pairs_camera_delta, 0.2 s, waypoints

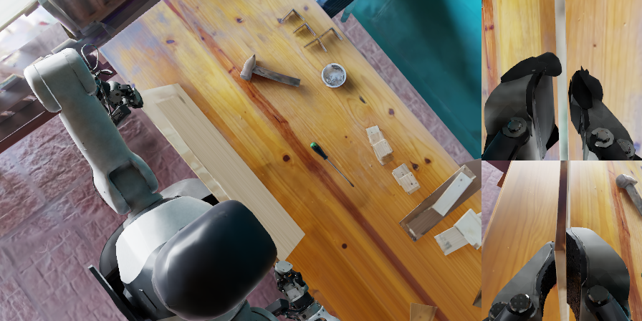R 112 322 1240, -59 -79 20, 61 -59 -53, 5. L -324 -185 1278, 70 17 69, -64 57 51, 5. Camera 1456, 2 -10 -99

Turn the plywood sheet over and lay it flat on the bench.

R: position x=+4 y=-10 z=-24 rotation rx=-5.9 ry=-7.9 rz=+1.3 grip=-5 | L: position x=+6 y=-12 z=-25 rotation rx=-5.1 ry=-6.1 rz=+0.0 grip=-5
